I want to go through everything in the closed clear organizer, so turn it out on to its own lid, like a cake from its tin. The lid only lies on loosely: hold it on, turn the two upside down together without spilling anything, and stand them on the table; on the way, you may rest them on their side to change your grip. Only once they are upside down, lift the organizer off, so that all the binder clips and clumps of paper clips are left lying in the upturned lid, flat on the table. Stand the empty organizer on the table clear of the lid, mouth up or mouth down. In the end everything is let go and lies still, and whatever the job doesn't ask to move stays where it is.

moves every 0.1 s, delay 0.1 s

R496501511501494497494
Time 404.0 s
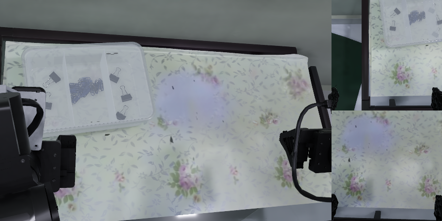C564 R611640289494586551599500512094 L492638278497587549600500505094

R491501521502488494494
R486501532504481491489
R483499538506477488492
R482494540509475487488
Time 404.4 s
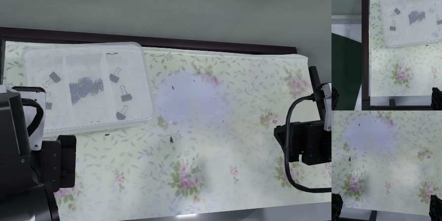C564 R608643294491587548597497523083 L492638278497587549600500505094

R482492539510475486492
R481492538511475486488
R479494537510476486491
R477495536510476487488
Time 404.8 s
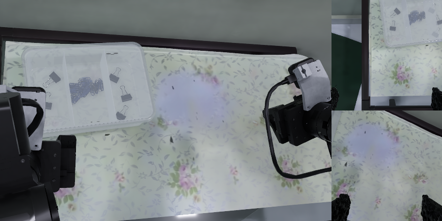C564 R602644305488586550588486546068 L492638278497587549600500505094

R476495536510476487492
R475496535510477487488
R473497534510477487491
R471498533510477487488
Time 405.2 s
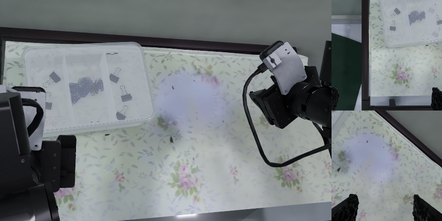C564 R594645315485584551572474564052 L492638278497587549600500505094

R470499533510477487492
R469500532510478488489
R468500531510479488492
R468501529510480489489
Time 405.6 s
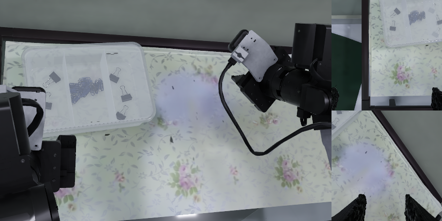C564 R584648324482584552553464577038 L492638278497587549600500505094

R467502528511480489493
R467503527510481490490
R466504526510481490493
R465505526510482491491
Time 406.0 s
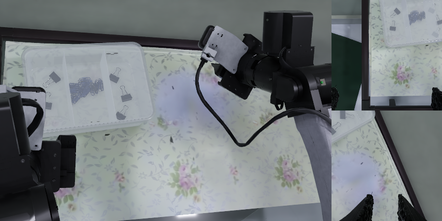C564 R574651331479582553533455583025 L492638278497587549600500505094

R465507524510482491494
R464507523510483491491
R464508523510484492494
R464509522510486492494
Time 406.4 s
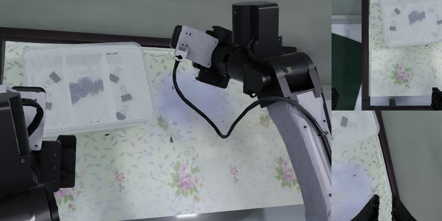C564 R563656337476582553514449585014 L492638278497587549600500505094

R464510521509486493500
R464512520509487493500
R464513519509488494500
R465515517508490495500
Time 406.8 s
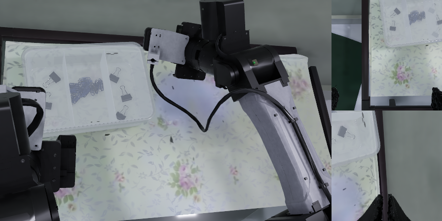C564 R554661341474581553500445584008 L492638278497587549600500505094

R465516517508491495500
R466517517507492496492
R467519516507493497492
R468520515506495498500
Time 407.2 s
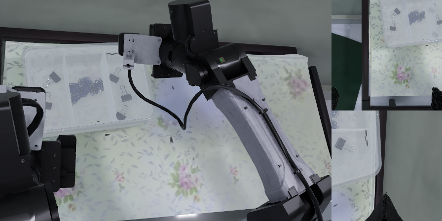C564 R542669344473581553487443581000 L492638278497587549600500505094

R469522514505496498500
R472523514505498499500
R475521513504499500500
R480517512504500500500
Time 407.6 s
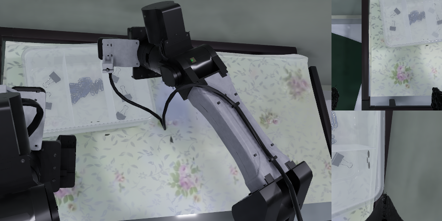C564 R534678347472580552483442580000 L492638278497587549600500505094

R486509510504501501500
R488508509503501501500
R489508507
R490512505
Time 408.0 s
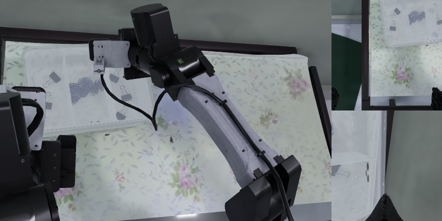C564 R530681348471579554482441578000 L492638278497587549600500505094

R490514504501501499500
R491517503
R492519502
R493518502499502499500
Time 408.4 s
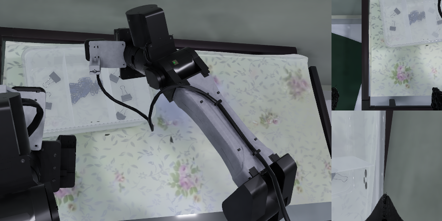C564 R528683349471579554481440577000 L492638278497587549600500505094

R493515502
R495514502
R496512502
R496509503
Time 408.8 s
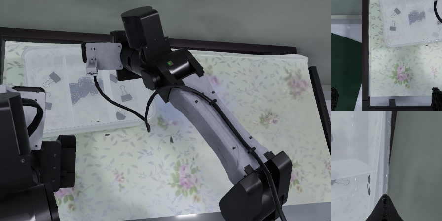C564 R527685349471579554481440578000 L492638278497587549600500505094

R496509502
R497509502
R497509502
R497508502
R498504501
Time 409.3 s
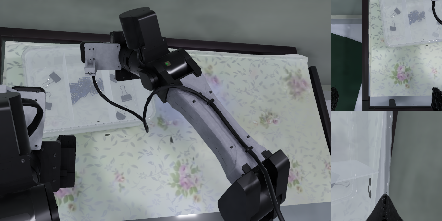C564 R527687349472580554481441578000 L492638278497587549600500505094

hold
R499496502
R499496502
R499496501
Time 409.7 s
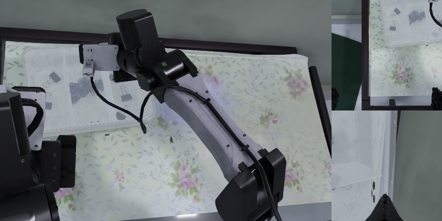C564 R527688349473580554482441579000 L492638278497587549600500505094

R499496501
R499496501
R499497501
R500498500
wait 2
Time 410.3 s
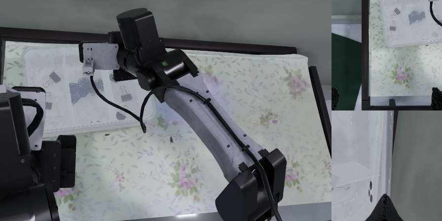C564 R526687349472579554482440578000 L492638278497587549600500505094

R500507500
R499515501
R500520500
R502527497
R503529495
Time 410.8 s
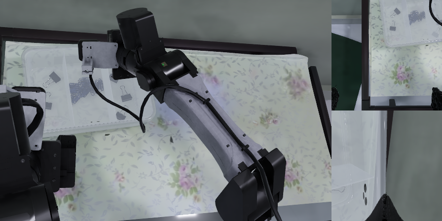C564 R526688351471578556483438577000 L492638278497587549600500505094

R503525496499500499500
R502522497
R502522497500500501500
R504523494
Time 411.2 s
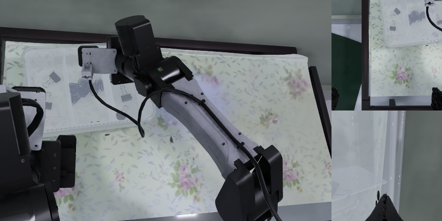C564 R526693350471578556483439577000 L492638278497587549600500505094

R506526490499500500500
R516530480494504497500 L501500501500500499500
R525534472490509495500 L503501501501500498500
R535532465486515494500 L505503502501501495500
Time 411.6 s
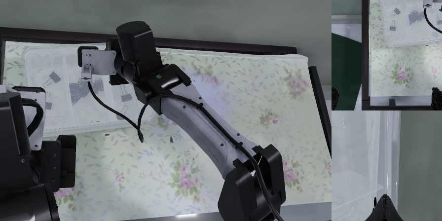C564 R525693352469572562487432573000 L492638278497587549600500505094

R544530458484519493500 L508505502501501493500
R551529454482522493500 L511505503502501491500
R555529452481524492500 L511506504502500489500
R557528451480525493500 L512506505503500487500
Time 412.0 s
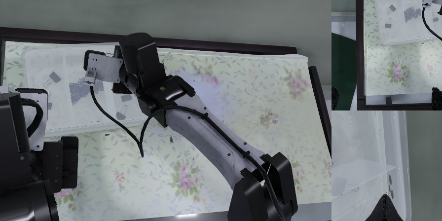C564 R532693346476573564502434576000 L494640278502588547600496504094

R559527450480525493500 L513506505503499486500
R561526451480526493500 L515507505503499485500
R563525453480526493500 L515507505503499484500
R562524454480526493500 L515506505503498484500
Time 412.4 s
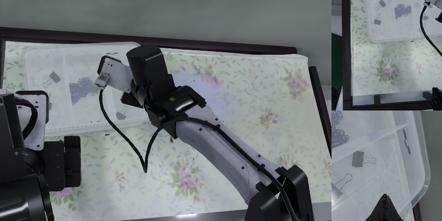C564 R541694338487577562521441578000 L497644278512588546599484505094

R564523453480526494500 L515506505504498484500
R567523454480526495500 L515507505503497484500
R558523461482520494500 L511502504503498488500
R558522462482520494500 L510501503504497489500
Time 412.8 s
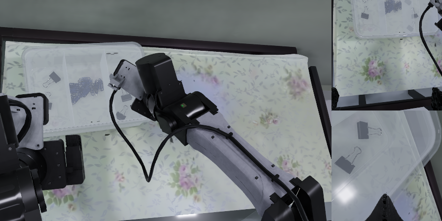C564 R551694331496582558540448576000 L500649279523587544595471508094

R560521462483520494500 L509503503503497489500
R569520460482523494500 L509507502501496488500
R562520463483518493500 L508501501502497491500
R560519465483516492500 L507502503503496492500
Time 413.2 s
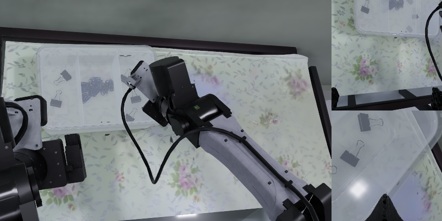C564 R559694327501584554554454571000 L502652279529586543592463512094

R560519464483514492500 L505505503502495492500
R565519462483515493500 L507509505501493491500
R569518460482515495500 L508508508502492491500
R569518460482515497500 L512510512502492490500
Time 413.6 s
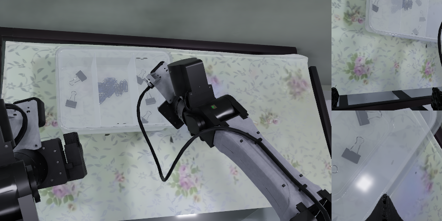C564 R570694325506586551563457565000 L502657280532585542589458518094

R565519459482514498500 L516511516502492489500
R561518460483512499500 L523511519503493489500
R558517460484511498500 L527512521503493488500
R556517460485509498500 L530513521503493488500
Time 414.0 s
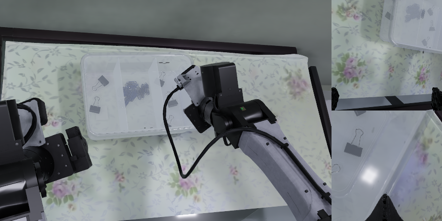C564 R585694322510588546572462558000 L506664283535584542584452526094

R554517461485507497500 L531513522503493487500
R552517461486505497500 L534511522503494487500
R549517462486504496500 L535510522503494487500
R546517461487502496500 L536510521503494487500
